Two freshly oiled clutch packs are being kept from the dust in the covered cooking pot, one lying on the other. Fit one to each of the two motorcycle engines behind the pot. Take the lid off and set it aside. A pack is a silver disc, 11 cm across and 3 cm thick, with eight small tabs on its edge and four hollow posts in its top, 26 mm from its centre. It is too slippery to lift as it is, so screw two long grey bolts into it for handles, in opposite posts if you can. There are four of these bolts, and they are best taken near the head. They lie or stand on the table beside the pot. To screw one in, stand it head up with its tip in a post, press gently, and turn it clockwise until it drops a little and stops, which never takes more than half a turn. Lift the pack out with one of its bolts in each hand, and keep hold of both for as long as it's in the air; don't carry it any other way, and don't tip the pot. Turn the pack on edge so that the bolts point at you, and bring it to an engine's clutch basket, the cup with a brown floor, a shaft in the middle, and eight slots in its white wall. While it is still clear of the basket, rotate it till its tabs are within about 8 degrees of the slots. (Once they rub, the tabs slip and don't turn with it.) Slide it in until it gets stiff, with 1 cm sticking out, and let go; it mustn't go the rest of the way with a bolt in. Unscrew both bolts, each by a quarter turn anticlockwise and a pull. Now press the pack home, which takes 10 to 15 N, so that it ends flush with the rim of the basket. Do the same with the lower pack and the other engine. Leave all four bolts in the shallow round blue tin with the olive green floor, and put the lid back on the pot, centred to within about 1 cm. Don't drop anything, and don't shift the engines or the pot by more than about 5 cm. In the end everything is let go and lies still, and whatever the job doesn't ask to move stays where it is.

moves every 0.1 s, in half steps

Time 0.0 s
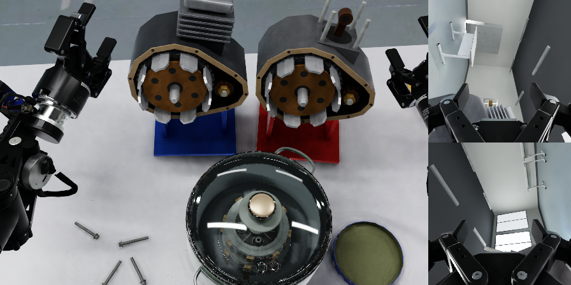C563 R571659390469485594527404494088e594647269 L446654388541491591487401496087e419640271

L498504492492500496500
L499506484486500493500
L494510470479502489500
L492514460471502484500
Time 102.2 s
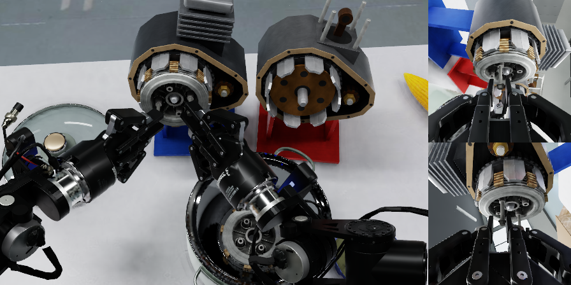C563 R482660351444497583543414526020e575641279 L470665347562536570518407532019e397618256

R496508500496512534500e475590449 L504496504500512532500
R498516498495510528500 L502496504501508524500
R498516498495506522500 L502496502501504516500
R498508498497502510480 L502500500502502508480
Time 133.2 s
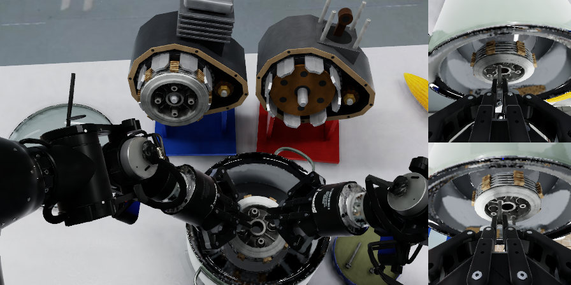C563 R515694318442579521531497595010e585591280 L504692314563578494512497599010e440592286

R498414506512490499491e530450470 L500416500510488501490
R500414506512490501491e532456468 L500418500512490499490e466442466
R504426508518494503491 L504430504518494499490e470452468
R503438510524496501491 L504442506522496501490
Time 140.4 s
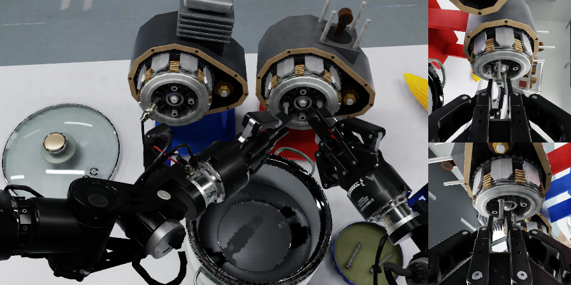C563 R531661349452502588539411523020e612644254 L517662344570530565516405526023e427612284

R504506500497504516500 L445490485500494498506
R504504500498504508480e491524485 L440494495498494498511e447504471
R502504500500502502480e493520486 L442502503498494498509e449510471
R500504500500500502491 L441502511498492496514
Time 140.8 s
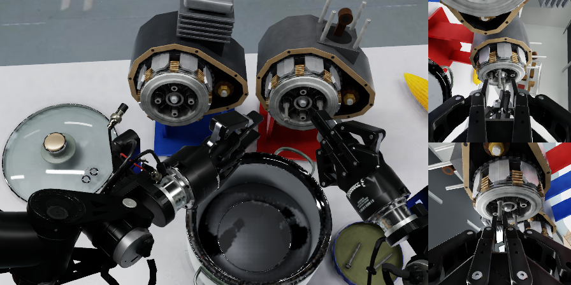C563 R532661349453500589543413523010e611647252 L507661343568529567514405527034e418611280

R500504500500500502491 L443504513496494496510
R500502500498498494491 L447504515498494496513
R500502498497496486491 L447504517498492498509
R500502496497492474491 L449506513498494498512
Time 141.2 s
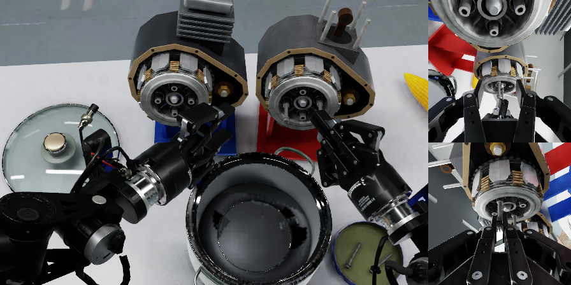C563 R531661349452503588540411524010e612646252 L497662345567528569510405529050e413610276

R500502496498490468491 L451504513498494498508e471512474
R500500498496488466491 L453506516498494498511e473514475
R500500498496488464491 L453504516498494496508
R500500498496488464491 L457506516498494498510
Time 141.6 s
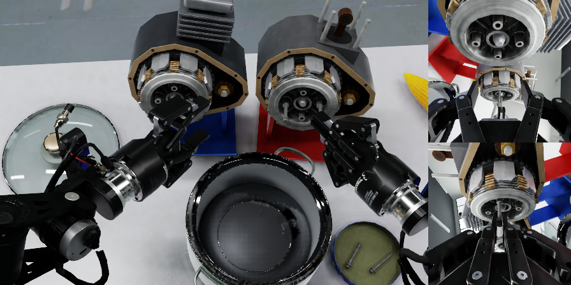C563 R531663348448520583511405530010e615636256 L487663348565528571507405531066e408612271

R500498498498488466491 L463504516500494498507
R500496500498488466491 L465504514500494498509
R502496500498488466491 L465504514498496500506
R502496500498488464491 L473506517498496500505
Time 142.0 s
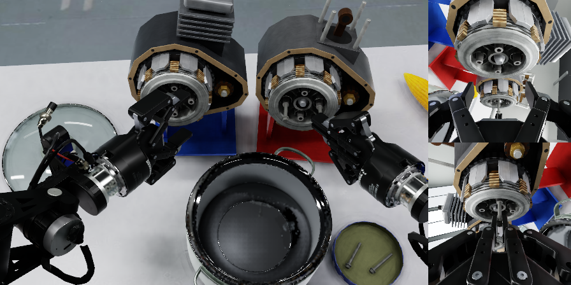C563 R531664347448535578484407532010e616626260 L481663351563528572505405532076e406612269

R500496502498488464491 L481508521e496514496
R500494502498488466491 L491508522e500518500
R500494502498488466491 L495508520
R500492502498488466491 L499506518
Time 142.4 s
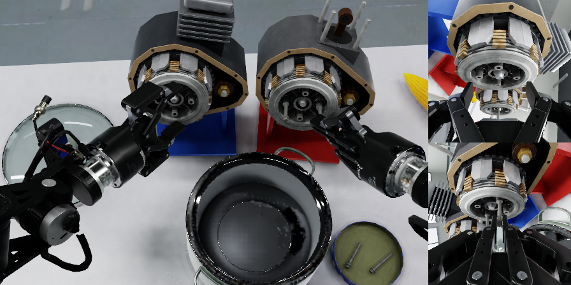C563 R531665347452551572458415532010e615618264 L479665355562528573505405532077e406614270

R500494504498488466491 L501506516
R500494504498488466491 L501506512
R500492504498488466491 L501506512
R498492502498488466491 L497506516
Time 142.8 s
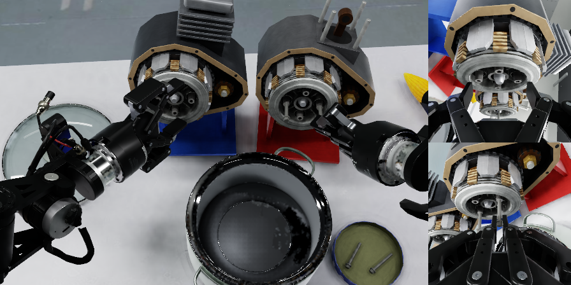C563 R532666346461564566436430530010e610610269 L479665357563528572505405532078e407614271

R498492502500488466491e465440526 L495506516
R498492502500488466491e459432524 L495504512
R496488502498488464491 L495504512
R496488502500488464491 L495502510
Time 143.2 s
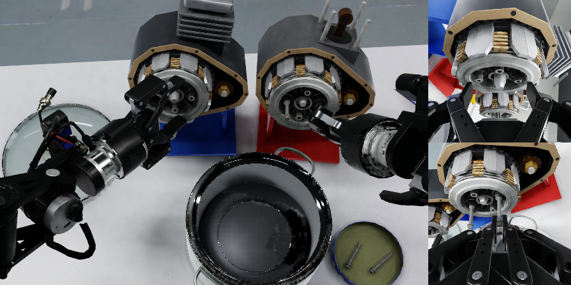C563 R532667345473575561418449526010e602598274 L480666358563528572505405532078e408615271

R496488502500486466491 L496502506
R496486502500486466491 L494502506
R496488502500488464491e418420502 L494502506
R494486500499490474491e432438498 L496502506
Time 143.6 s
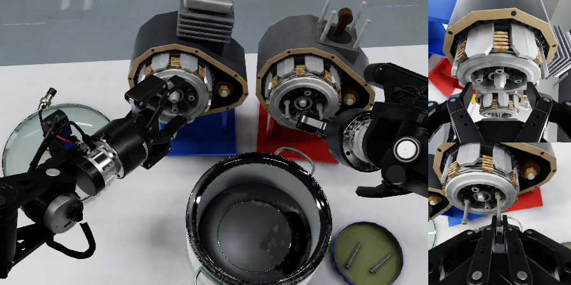C563 R533667344487581557406471520010e589584275 L480666358563528572505405532079e408615272

R492484496501492482491 L496502506
R494488500502496492491 L494502506
R494494502 L494502506
R496496504 L494502506
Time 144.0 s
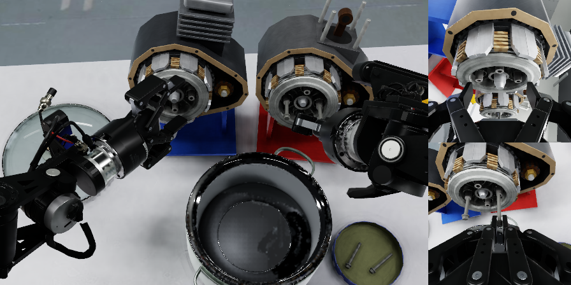C563 R533666343490581557404476517010e585580275 L480666358563528572505405532079e408615271

R496496504 L494502506
R498496504 L494502506
R498496504 L494502506
R498496504 L494502506
R498496504 L494502506
R498496504 L494502506
R498496502 L494502506
L494502506
L494502506
L494502506
L494500506
R501498486 L497496490
R502498470 L497490474
R518524459494498496491 L498488460496498496500
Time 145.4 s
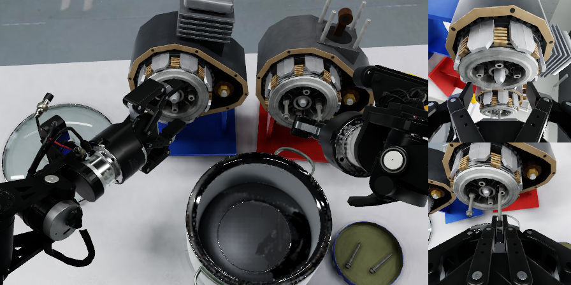C563 R533665341490580559404476516010e585579274 L479665355562528573505406532078e406614270

R534550456492494492491e497482490 L492492456494494494500
R530546466492496494491e486480491 L492496468494494494500
R524540467494496494491 L481508479489490489500
R530550464492496494491 L463516488483482485500
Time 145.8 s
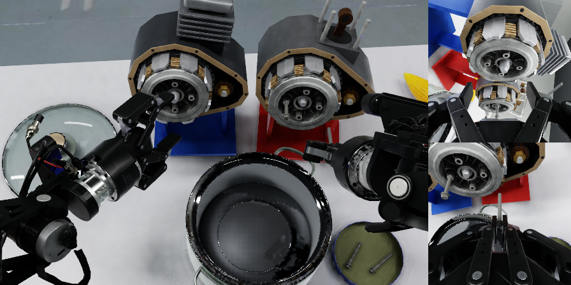C563 R538673335491582556403480513010e585576272 L475666349559530576496408539078e403613266

R528546463490498493491 L470516490487486489500
R530546466492498494491e482490499 L470516492487486487500
R536556462492496494491e480492501 L462520492481480483500
R522538469494496494491 L472516493487486489500e487512479
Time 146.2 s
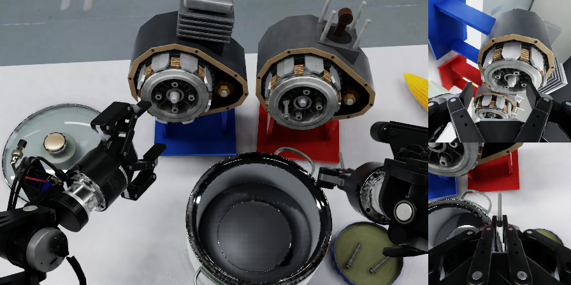C563 R544681330492584554402484512010e583576273 L468670348552533578483414548078e401614263

R524540469492496494491 L472516495487486489500e487514479
R534554462490496493491 L456526494481478485500
R541562454490496493491e495514512 L448532495477474485500
R538560456490496493491e491516514 L448530497479474485500
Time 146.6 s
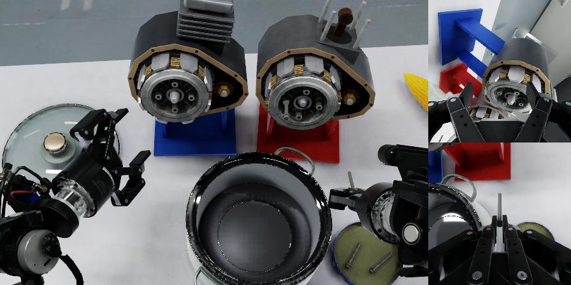C563 R550690324494586551401488508010e583579274 L459675347543540581465424555078e398616259

R534556458490496491491 L448530499479474485500
R534556458490496493491 L446532501477474487500
R534556458490496493491 L444532503479474487495
R534552458490498493491 L444530503479472487495
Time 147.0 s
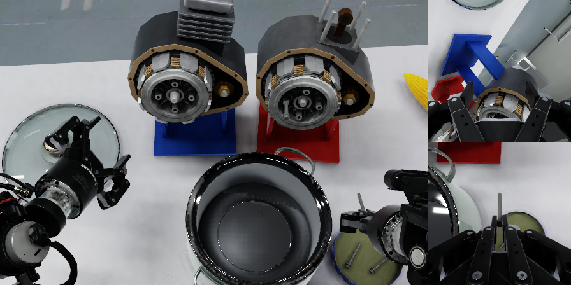C563 R555699319495587549400492505010e583582277 L449681347533548581449437558076e397616257

R530550460492498494491 L444534501479472487500
R530548462492498494491 L448530503479474487500
R528546463490498493491 L446532503479474485500
R526542465492498496491 L448530507481474485500
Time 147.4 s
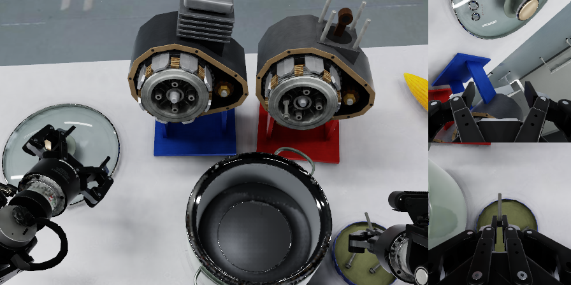C563 R560708313497589546400495502010e583588279 L437689346521560577430455555074e397616256

R526540471494500496491 L450532505479474483500
R528540467492500494491 L454532504479474481500
R521536475494500496491 L456532504481474481500
R515532481494500496491e512530507 L456532504481476481500
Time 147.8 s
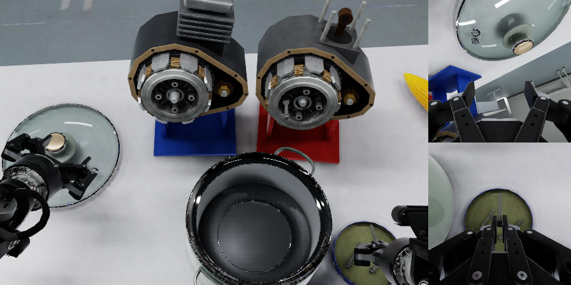C563 R564714310498590544400498500010e584593281 L427696346516569571415474545074e397617257

R513532483494500496491e514530505 L456532506479476481500
R515530483494502498491 L458528506481478483500
R513522485 L478516505491486489500
R511516489 L482512505492488492500
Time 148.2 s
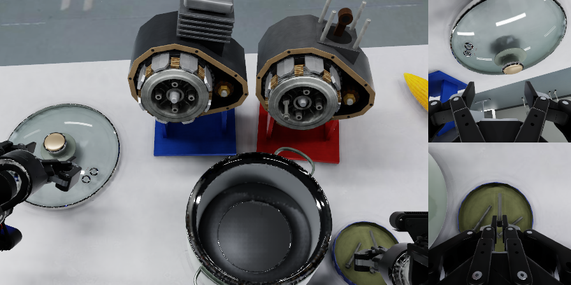C563 R565718309498590543400498500010e585597282 L420701347514575564407488535074e398619258

R509514490 L482518503491488489500
R509512490 L480516503490490491500
R509510490 L486512501492492492500
R509510490 L490508503494492494500
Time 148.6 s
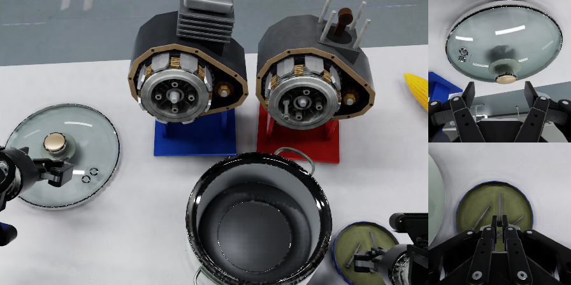C563 R565719309498590543400498500010e585598282 L416704347514578561404496528074e399620259

R507510490 L492508504496494496500
R507512490e514514499 L494506504496494494500
R507512490e516516497 L492508504494494494500
R511512489 L492508504494494496500
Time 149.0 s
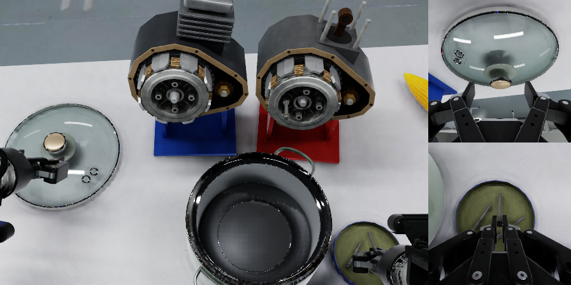C563 R565720309498590543400498500010e587600282 L414706347515580558403500525074e400621260

R509510488 L498502504
R509506490 L504498502
R509506490 L504498502
R509504490 L504500502
R509504490 L504500502
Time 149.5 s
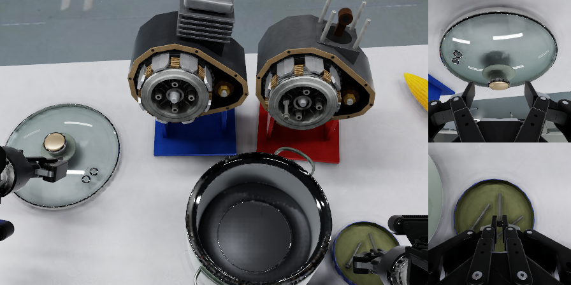C563 R565721308499590543400498500010e587600282 L413706347514581558403501523074e400621261

R506504492 L504500502
R502504494
R502502496
hold
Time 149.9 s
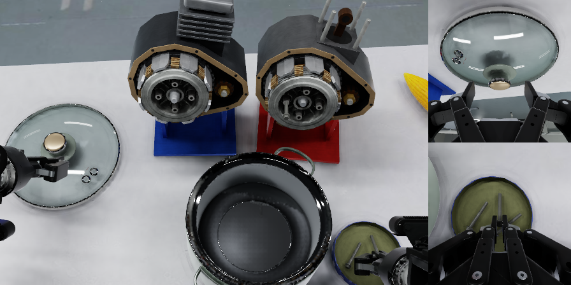C563 R566721308499591542400499501010e587601282 L414706347514580558403501523074e401621261

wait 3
L501502510
L505504522
L508510536
L512514547502502498500
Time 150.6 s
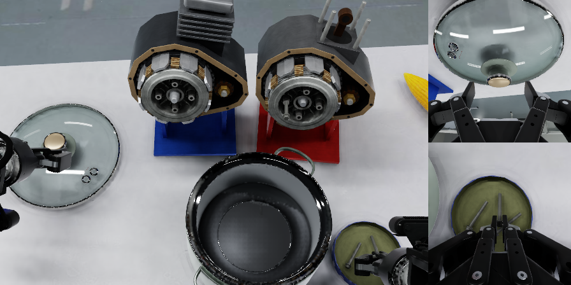C563 R566721308499591542400499501010e587601282 L415707353515580558403501523074e404623265

L510520539
L506526528
L505524516
L505518510
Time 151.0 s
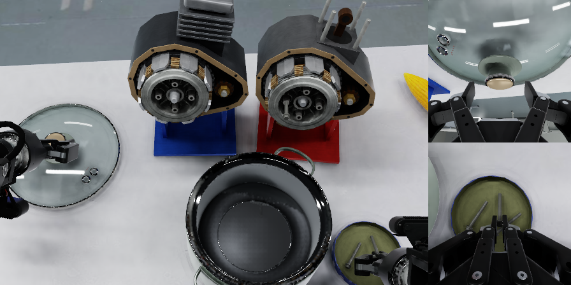C563 R566721308499591542400499501010e587601282 L416711358516579559403502524074e410628270

R500500500500500500514e510504497 L502510504498500502460
R500500500500500500507e510504497 L500504500498500502460
L500500498500500500460
L498502498500500500460
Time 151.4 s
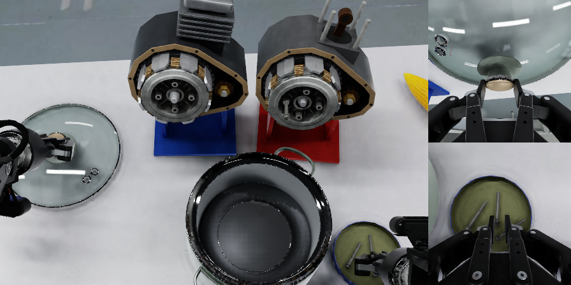C563 R566721308500591542400499501017e588601282 L416712359515580558403501524044e411628271

L498502498500500500460
L498502498500500500460
hold
hold
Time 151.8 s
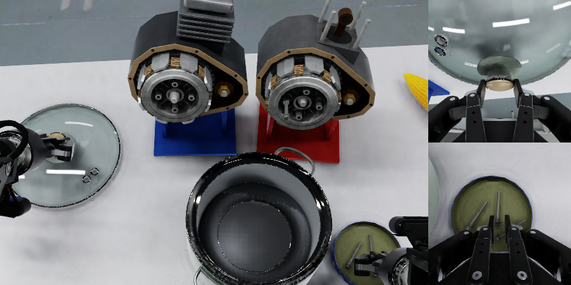C563 R566721308499591542400499501017e589600281 L416712359515580559403501524044e411628271

R500482500
R500464500
R491452512503504510500 L498492498
R485450517505508518500 L498482498
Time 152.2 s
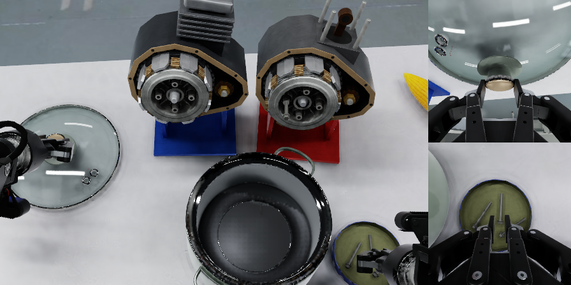C563 R564715308496591542400494502017e592596279 L416712358515580558403501524044e410627270

R483456523506514528500 L500454502
R479462525506516532500 L501428510
R485472521504514528500 L501410516
R485478517505512524500 L501410512e480444493
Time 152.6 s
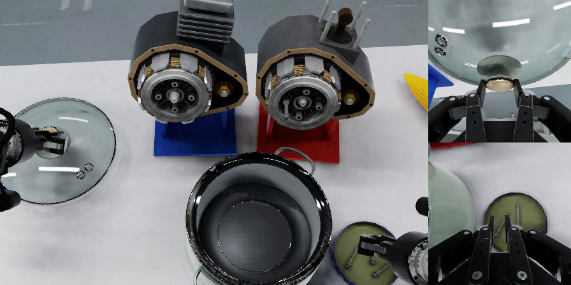C563 R559707312481587546404473510017e601593273 L416701357515581557403502524044e406621268

R487480515505512522500 L501412512e484444495
R487480517505512524500e539512474 L502412508
R487480517505512524500e537514474 L502414504504500498490
R493482516503512522500 L506416502504500496490
